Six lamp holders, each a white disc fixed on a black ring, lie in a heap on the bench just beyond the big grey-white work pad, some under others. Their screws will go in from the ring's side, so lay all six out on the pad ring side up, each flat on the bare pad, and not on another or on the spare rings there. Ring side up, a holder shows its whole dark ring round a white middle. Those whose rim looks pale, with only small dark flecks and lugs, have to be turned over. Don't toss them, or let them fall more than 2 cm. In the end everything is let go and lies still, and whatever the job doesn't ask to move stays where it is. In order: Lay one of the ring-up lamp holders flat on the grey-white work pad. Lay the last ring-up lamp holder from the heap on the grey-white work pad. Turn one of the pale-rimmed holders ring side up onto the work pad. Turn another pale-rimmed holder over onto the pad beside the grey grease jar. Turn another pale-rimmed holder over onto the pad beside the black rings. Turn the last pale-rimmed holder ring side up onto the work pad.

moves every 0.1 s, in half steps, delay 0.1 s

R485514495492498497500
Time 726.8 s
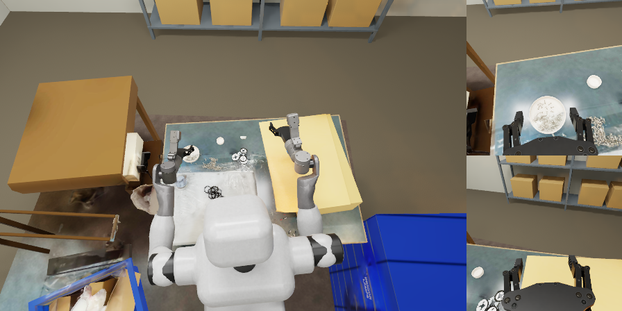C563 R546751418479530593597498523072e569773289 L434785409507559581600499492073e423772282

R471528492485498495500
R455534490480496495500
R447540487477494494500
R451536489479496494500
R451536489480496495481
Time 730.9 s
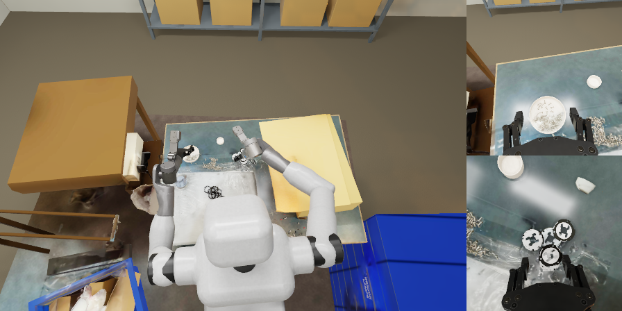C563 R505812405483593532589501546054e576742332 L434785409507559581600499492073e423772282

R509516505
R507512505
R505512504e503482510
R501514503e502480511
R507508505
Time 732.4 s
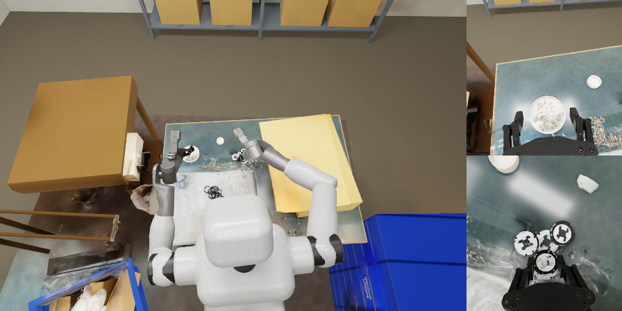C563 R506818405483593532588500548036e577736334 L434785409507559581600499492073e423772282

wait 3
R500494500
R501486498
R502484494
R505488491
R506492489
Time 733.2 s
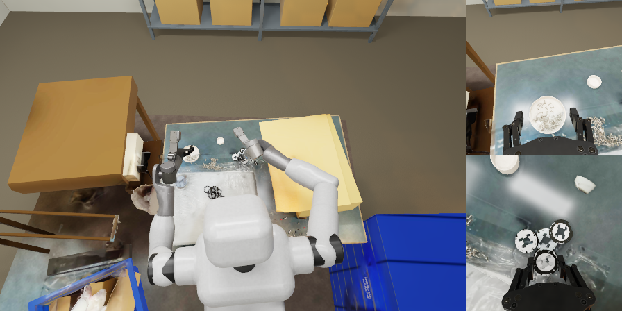C563 R506815405483593532588500548036e579735334 L434785409507559581600499492073e423772282

R507496487e516484504
R504498489e511482506
R504498499
hold
hold
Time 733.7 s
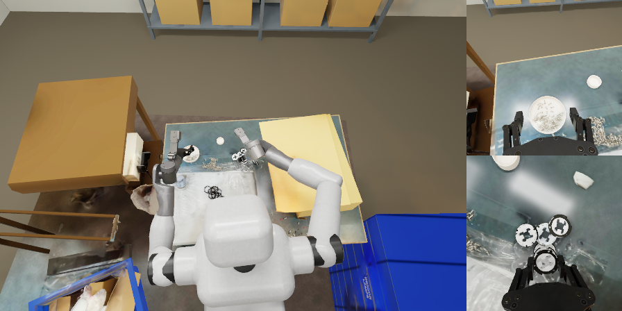C563 R507814403483593532588500548036e581733335 L434785409507559581600499492073e423772282

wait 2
R499480497
R498460495
R497458471502488501490
R496468446502480501490
R498486459500486500490
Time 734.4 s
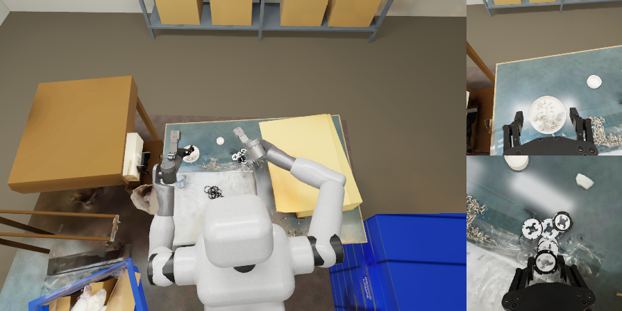C563 R506807397480593531584500554036e585731334 L434785409507559581600499492073e423772282

R496494458498486499490e522480499
R497496444498482499490e527476497
R497496442500480500490
R497502444500482500490
R497514450498484499490
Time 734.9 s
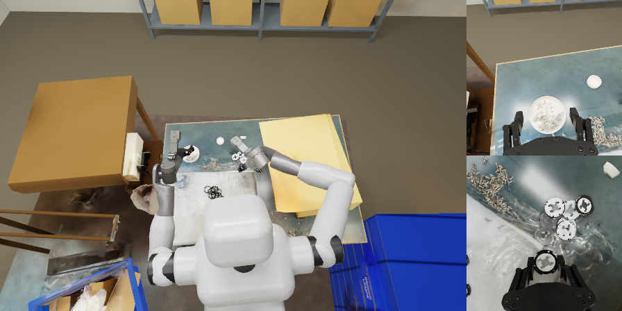C563 R505805385476593528575500566036e591728333 L434785409507559581600499492073e423772282

R497524454498486499490
R502532471498492499490e504494499
R502536484e499494504
R505528498
R501524498
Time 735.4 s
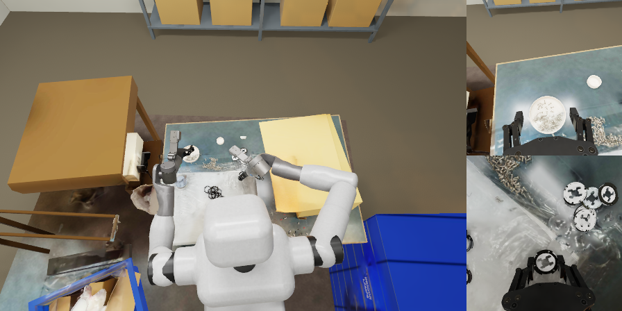C563 R505812379474593525571500571036e593728332 L434785409507559581600499492073e423772282

R499522496
R500520494
R499514496
R499510496
R499506496498500499514
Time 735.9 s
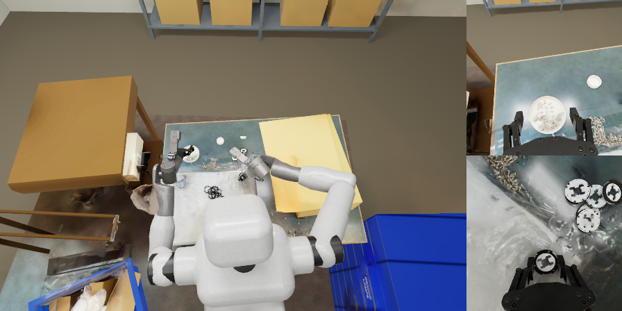C563 R505815379474593525571500571036e592729332 L434785409507559581600499492073e423772282

R499504496498500499511
R501500498500500500508
R501496498e501486504
R501476498e504478506
R504458501
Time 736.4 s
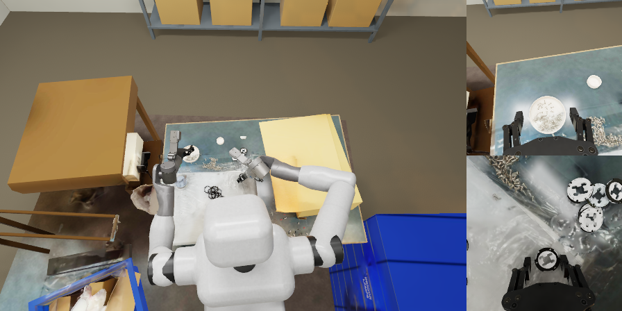C563 R504815378474593525571501571047e591728332 L434785409507559581600499492073e423772282

R503452520500510500500
R502454537500522500500
R501470551502532501500
R498484554501534503500
R500496553502536501500
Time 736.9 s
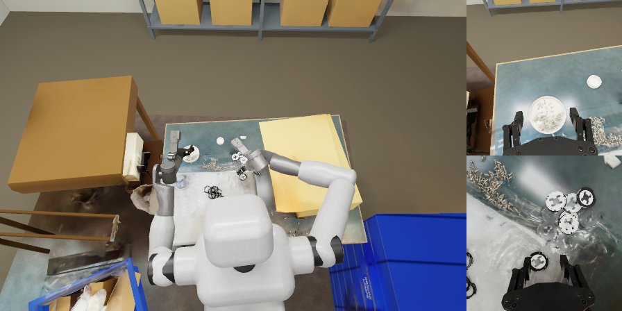C563 R505805387480593529584501554047e589725334 L434785409507559581600499492073e423772282

R501502551500536500500
R500506547497534501506
R501504549499536502506
R501506549500536500500
R500508549500536500500
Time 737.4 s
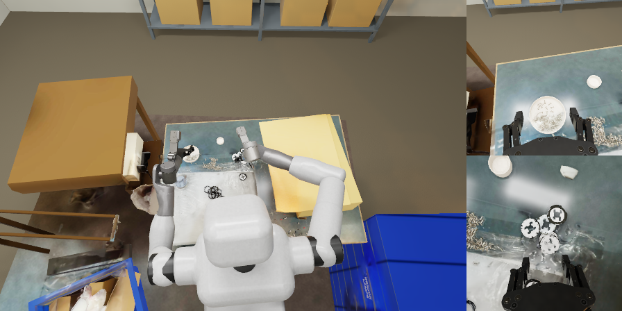C563 R506806399489593535596501527052e582727337 L434785409507559581600499492073e423772282

R499508544499534502500
R500506536499528502500
R502506530499522502500
R501504515498512499500
R500504511498510499500
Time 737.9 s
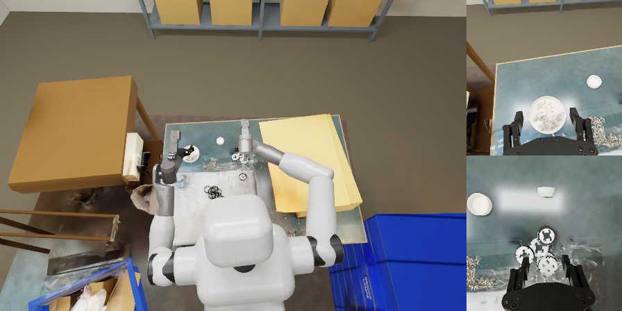C563 R507807410498593536600501501052e572729339 L434785409507559581600499492073e423772282

R497502514499512502500
R499502515499512502500
R502502513500510500500
R500502513500510500500
R500502513500510500500
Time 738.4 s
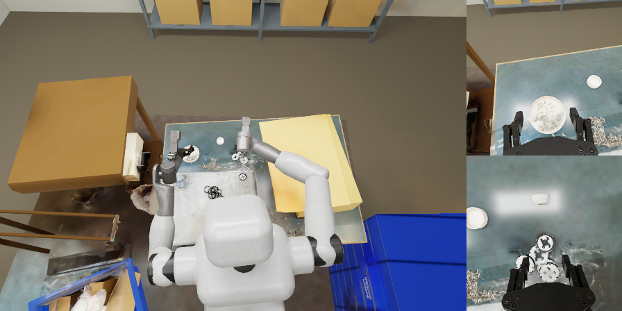C563 R507807413501593536600502493052e568729340 L434785409507559581600499492073e423772282

R498502512500508500500
R500500506e488510498
Re495510496
R498504495
R499504496
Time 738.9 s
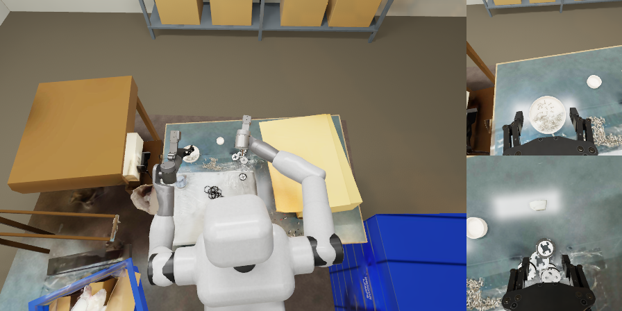C563 R507807415503593537599502488052e565731340 L434785409507559581600499492073e423772282

R499502497
R499504497
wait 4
R502512505499502504500
R504522512500502506500
R506532513500500506500
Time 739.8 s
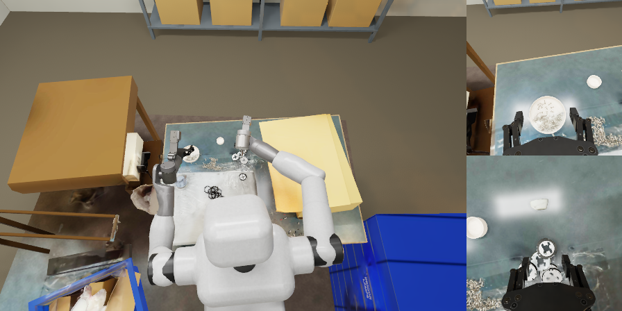C563 R507809416501593536599504488052e565731340 L434785409507559581600499492073e423772282

R504532508
R503528503499502502500
R501522503
R503520503
R502514501499500502500
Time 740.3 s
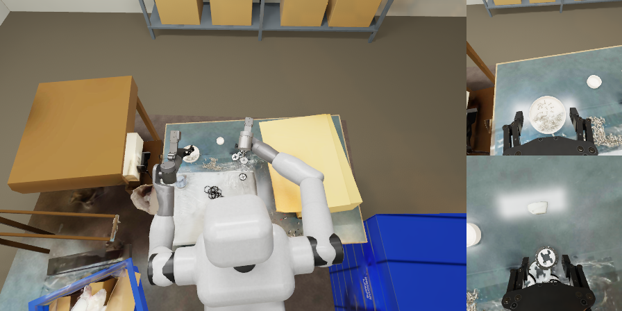C563 R507816418498593536599507487052e564733339 L434785409507559581600499492073e423772282

R501514498
R503516499
R503512499
R499508497
R500508500
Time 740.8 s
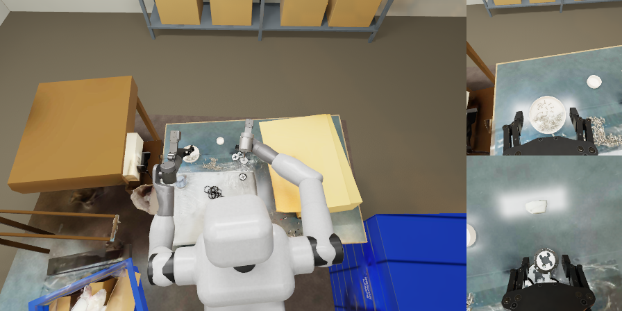C563 R507818418497593536599508487052e563734338 L434785409507559581600499492073e423772282

R501508498500500500477
R501504498500500500477
R501502498500500500485
R500502500500500500493
R502502501500500500493
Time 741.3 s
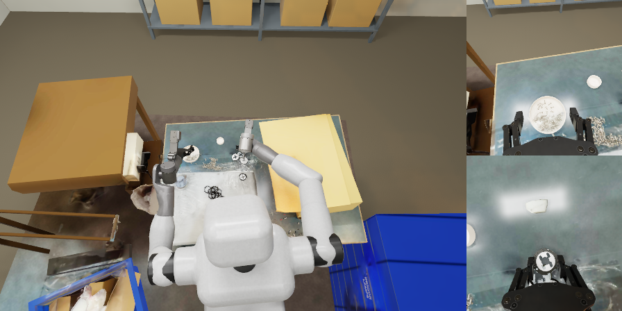C563 R507819418497593536599508487036e564734338 L434785409507559581600499492073e423772282

R502502501500500500493
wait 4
R502480501
R503458503
R488442479507492498490
R474442448511484498490
R463464431511480498504
R469484432511480498500
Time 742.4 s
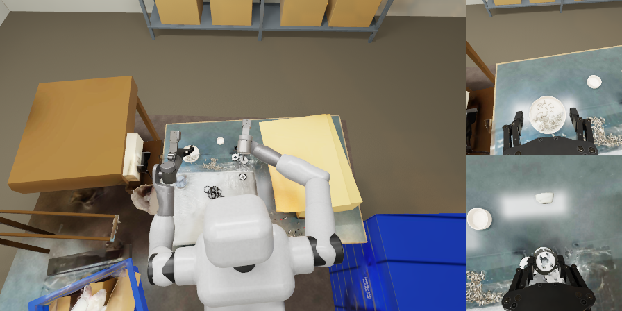C563 R503808410496591541600507496036e571733338 L434785409507559581600499492073e423772282

R476494443507484498490
R478496443507486498490
R473494439511484498504
R480500450507486498500
R480502450505488498490
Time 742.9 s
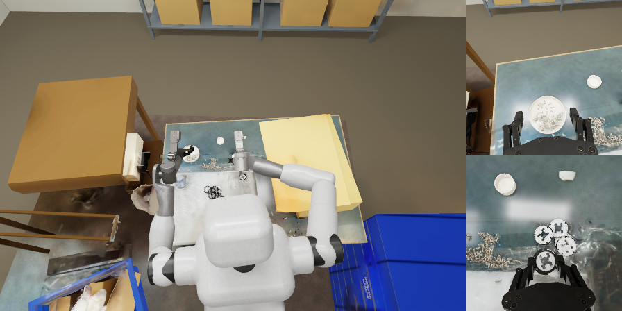C563 R497806396491588547599505509036e576735336 L434785409507559581600499492073e423772282

R479498446510486497490
R472504437509484499504e506496500
R477506441507486498500e503492503
R481506453508486496490
R481510459507488498490
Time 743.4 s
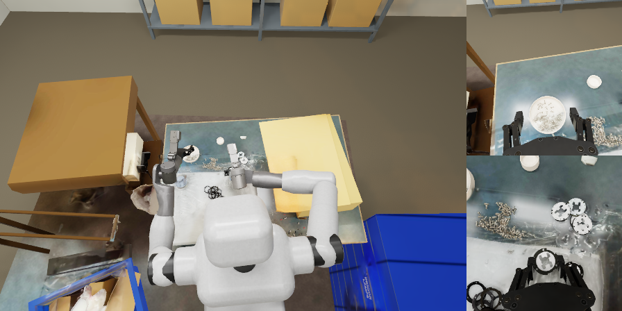C563 R491807383487584552598502521036e577735335 L434785409507559581600499492073e423772282

R485524469504492499504
R493532478
R500532489501498498490e492498504
R499528496e492494506
R501518503501500498504
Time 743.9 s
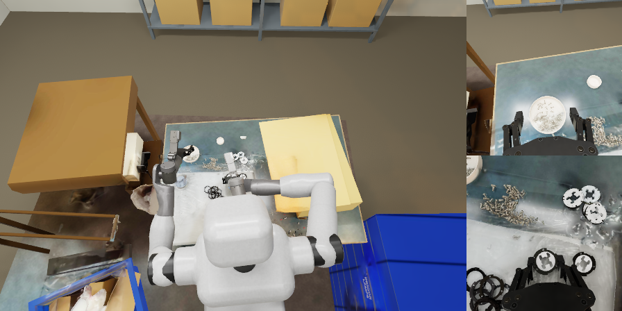C563 R488814377485583554596500526036e576737334 L434785409507559581600499492073e423772282

R501512504
R499510502500500500490
R498508499
R499504497500500500514e497488508
R501502498500500500512e499484510
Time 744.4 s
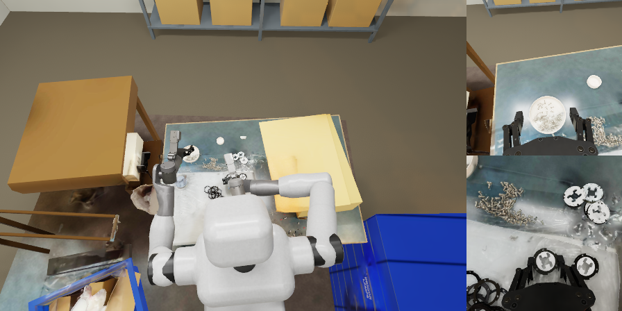C563 R488816377485583554597500526037e575737335 L434785409507559581600499492073e423772282

R501492504502498501508
R499490504
R501472503
R501454503
R517448525496498499500
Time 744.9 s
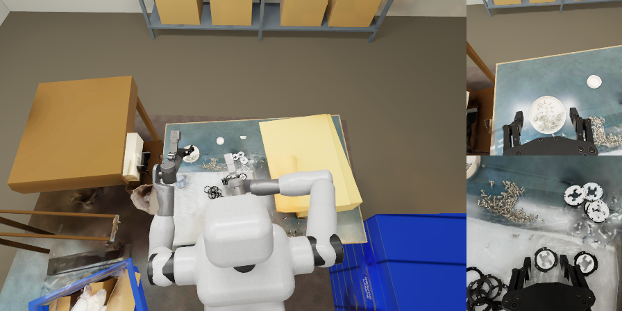C563 R488812377485583554596500527047e576733336 L434785409507559581600499492073e423772282

R533456546491494497500e529444515
R535462551495496496500e525446513
R540478555495496496506
R545498552489492494506
R552498561489494494500
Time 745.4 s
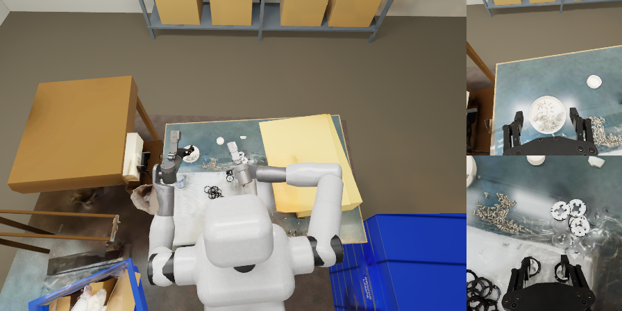C563 R495806385484588545595500533050e581724338 L434785409507559581600499492073e423772282

R533494546493498495500
R529496538495498496500
R523498531494496498500
R526498533496498499500
R520498526496498499500
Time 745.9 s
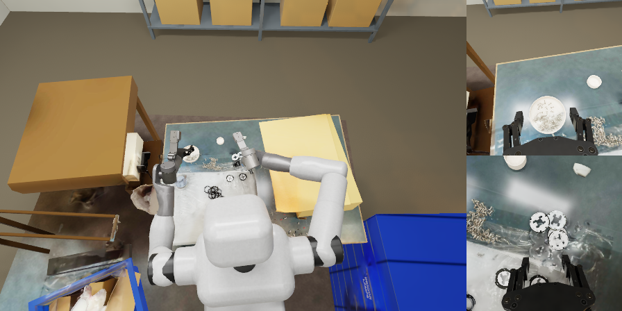C563 R504807395486592537593500537052e583720339 L434785409507559581600499492073e423772282

R518498521
R515498518499500497500
R514500515497498497500
R510498514
R510498514498498499500e501506498
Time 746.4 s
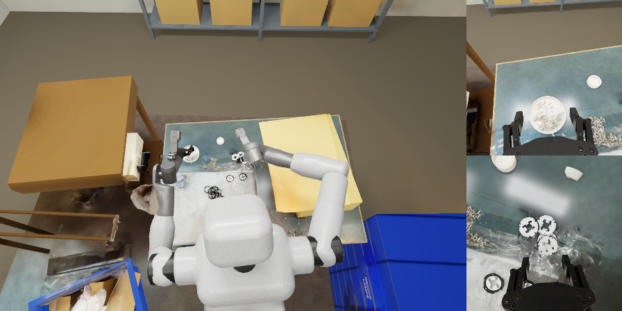C563 R507807399487593534592499538052e583719339 L434785409507559581600499492073e423772282

R510500514e501506498
R506500508
R503500503
hold
hold
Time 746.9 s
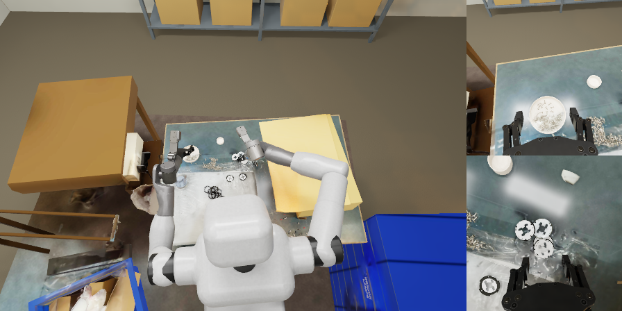C563 R508807401487593534592499539052e583720339 L434785409507559581600499492073e423772282

hold
R499510504
R497522509498500499500
R494532506
R497532503
R497528501
R497522501
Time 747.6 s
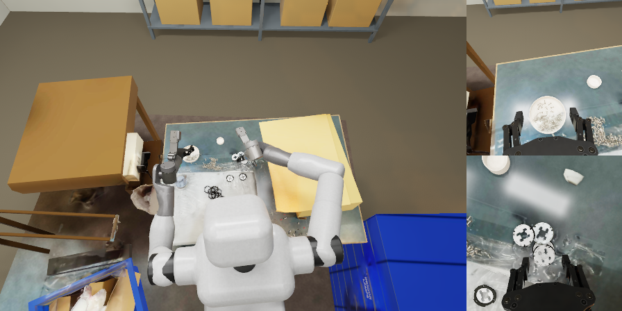C563 R508813403487593533592499539052e580722340 L434785409507559581600499492073e423772282

R497518501
R498514499
R498514499
R498514499
R501512498
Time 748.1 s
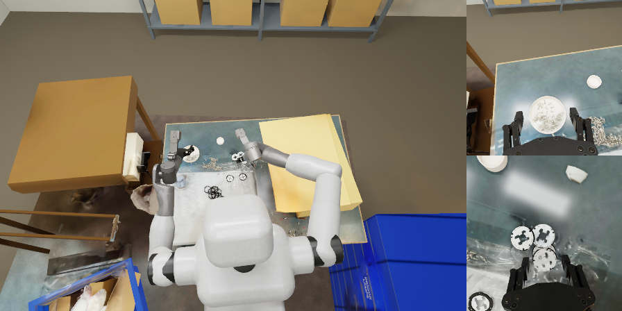C563 R507817403487593533592499539052e578724340 L434785409507559581600499492073e423772282

R501510498
R498508499
R498506499500500500477
R498502499500500500477
R498502499500500500485
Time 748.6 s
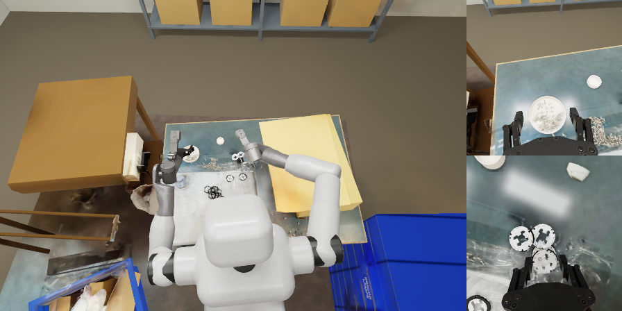C563 R507818403487593533592499539037e578724340 L434785409507559581600499492073e422772282

R498502499500500500493
R501502498500500500493
R501502498500500500493
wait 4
R501478498 L508496494503506497500
R501456498 L515492486508510494500
R492436497496500518490 L523490476513518492500
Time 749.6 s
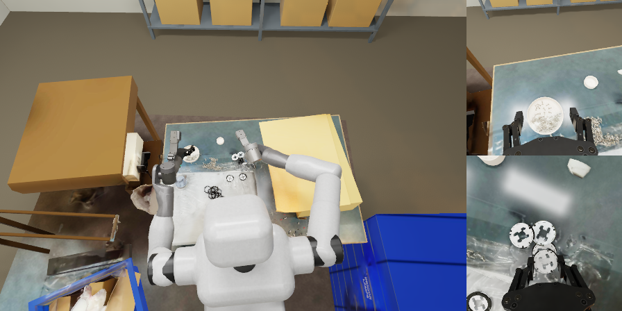C563 R508817401487594532592499539037e579724339 L435784408510557582599498490073e421772280

R484430490493502531490 L533490467515524488500
R491438488492504535490 L532490463517524487500
R485440484493502538490 L535488462518526485500
R489446483491502537490 L536490460517526487500e461484448
R488450481490502539490e550510467 L533488461519526488500
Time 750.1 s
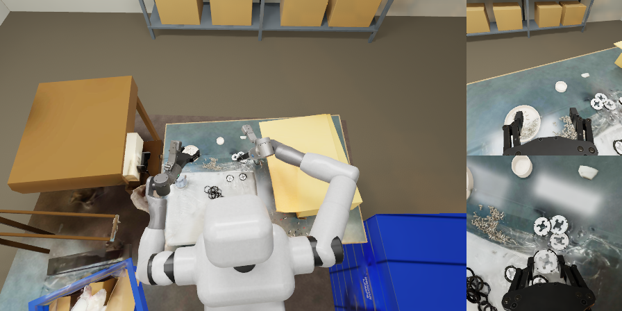C563 R504801396458588524588532537037e593721334 L446779400537538585593489464073e413770267

R488452481491502537490e546516466 L538490460517528487482
R489454477489504536490 L535490462517526487482
R488454479488502538490 L534488463517526487488
R490456481491502537490 L535490462517528487500
R490458480489504536490 L534490463520526486500
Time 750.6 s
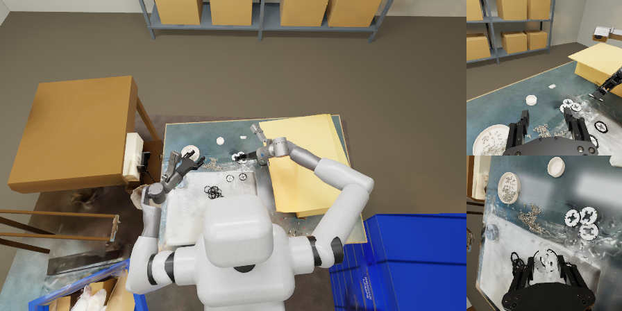C563 R500790390431570517572563531037e603723326 L457774390563516576578487439055e408767260

R488456479489504536490 L536490464518526485500
R490456481491502537490 L540490465516528485500
R490456480491502537490 L539488467518528485500
R492460480489502536490 L541486470520526486500
R490458480489502536490e512528472 L541484470520526486500
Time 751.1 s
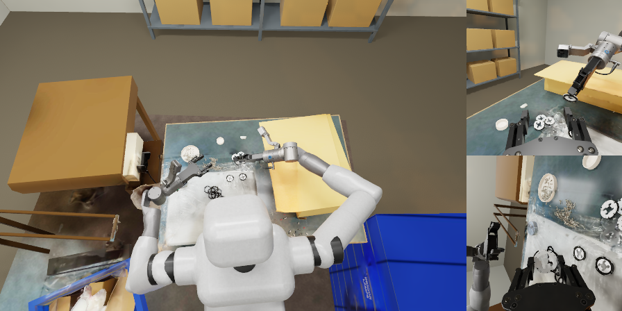C563 R497779383411544512545586522037e608726319 L467770380581494559558491419055e409768261

R490458480489504536490e509530474 L542482471518526485500
R490458480488504538490 L544482473518526485500
R490460480489502536490 L545482476520528486500
R493464483491502531490 L543484481517524487500
R497476490494502521490 L529488491512514491500
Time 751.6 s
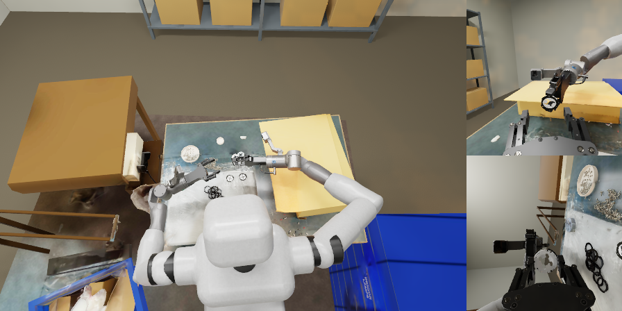C563 R494769377402517510518598513037e610731315 L477766373590476537538499407055e412770268

R496482494496502516490 L526490499508512494500e489490532
R495482496497502514490 L525490502506510494500e483486536
R495482496498500512490 L524496504505510498500
R496484499499500510490e497518490 L520498503505508498500
R496486499499502508490e497518490 L516494504505506498500
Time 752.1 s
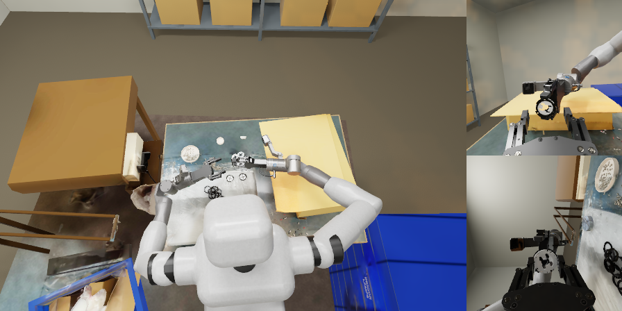C563 R493765375401504510505599509037e610733313 L484763372592469526528504404055e412769276

R496490499497502508490 L516494504503504497500e487488523
R496488499497500508490 L516494504503504497500e483486524
R496486499499500508490 L515500499504506499500
R498488499500500506490 L511498500503506499500
R499492502 L506498502
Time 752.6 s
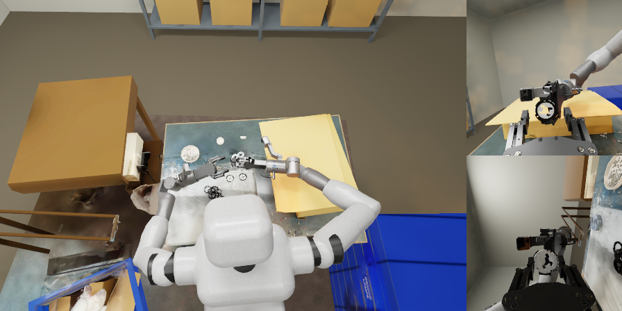C563 R493763374401498511499600506037e609736312 L487762373592466521524506403055e412767281

R499494504 Le491492507
R499494504 Le490494505
R499494504
R499496502
hold
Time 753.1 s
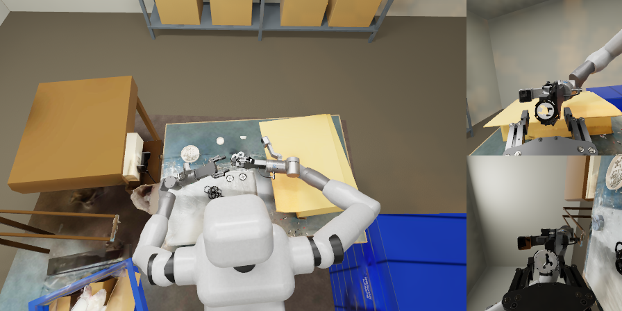C563 R492763374401497511498600507037e609736312 L488762373592466520523507403055e411767282

hold
L510502501502498501500
L517502506
L520500503500498500500
L518500504e489492507
L513502500e482488508
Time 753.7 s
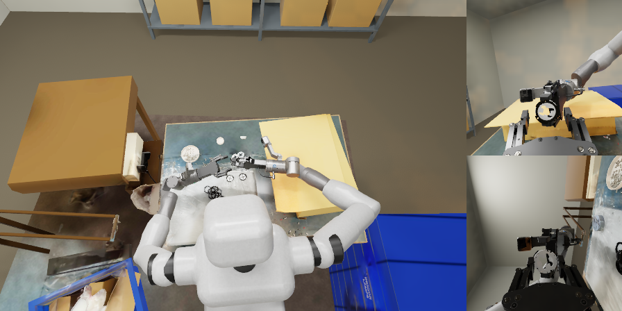C563 R492763374401497511498600507036e609736312 L491762374591466522526507404055e412767283

L510502501
L511500504
L509500503
L508500501
L506500500e489492507
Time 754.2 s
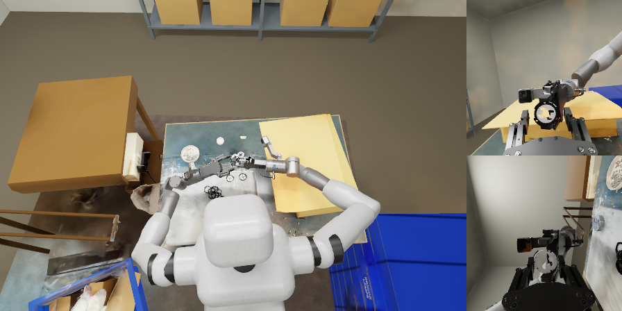C563 R492763374401497511498600507036e609736312 L493763375592466522525507403055e411766285

L506498500502500501475e488492504
L503500499501500503475
L500500500500500500484
L500500500500500500493
L501500498500500500493
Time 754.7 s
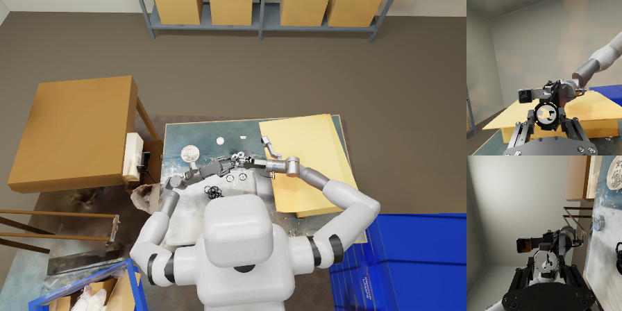C563 R492763374401497511498600507036e609736312 L494763375592467522525507404037e410765285

L501500498500500500493
hold
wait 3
R502500501500500500514
R502500501500500500514
R504500501500500500511
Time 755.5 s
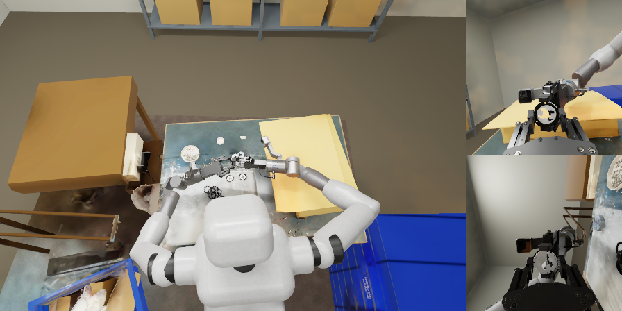C563 R492763374401497511498600507043e609736312 L494763375592467522525507404037e409765285

R506500502
R523502506501500498500 L482502498499498502490
R538502512 L464502494e467480492
R531514520509496486500 L461514497492496512490e450470484
R517526523515492476500 L470528500485494524490
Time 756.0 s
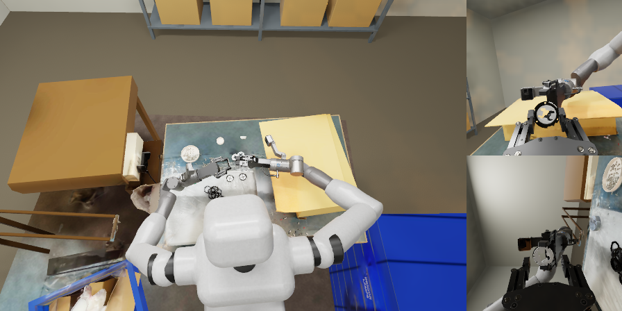C563 R497764376401500510501600508050e610735311 L489763374592469523526506404037e405762283

R506526525518492473500e489496517 L475530499484492528490
R500528523519492471500e487498519 L477534498484490528490
R498524523519490471500 L479534499484490528490
R498524523519490471500 L481534500483492530490
R496528524519490471500 L481532500483492530490
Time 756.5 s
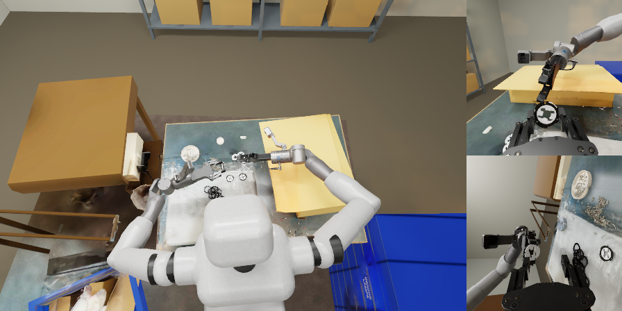C563 R500773383404528505528592527050e608732317 L482773374594500535535498406037e393753278

R494530521519490471500 L480530501484490528490
R494528521519490471500 L482530502484490528490
R495528520519490471500 L482530502484492528490
R493528519519490471500 L482528504484492528490
R493530519519490471500 L481528506483490530490
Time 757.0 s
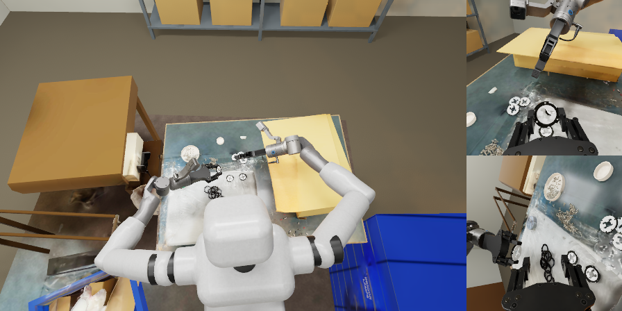C563 R499782389415553505549574546050e603729323 L477783375586531540544493411037e387747277

R493530519519490471500 L483528505484490528490
R493530519517490470500 L483528505484490528490
R493530519518490468500 L483530505484490528490
R493528519520490469500 L483526505485492529490
R491528518519490471500 L485528505485492529490
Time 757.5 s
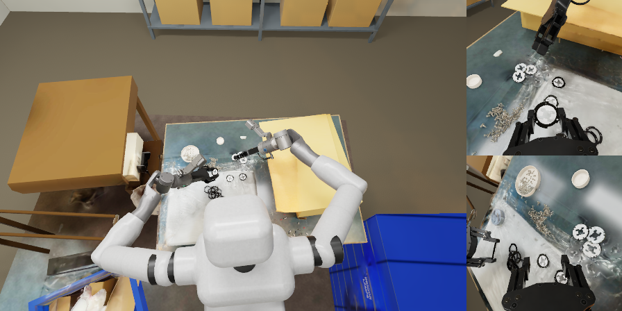C563 R499789394431572509561551560050e597727329 L473791375572556540554491416037e386744280

R493530519517490470500 L487526508484492528490
R494532517517490470500 L487528508484490528490
R493530519519490471500 L484528509486490527490
R494532517518490468500e460478528 L485532505484492526490
R494532517518490468500e456476529 L483534507484490528490
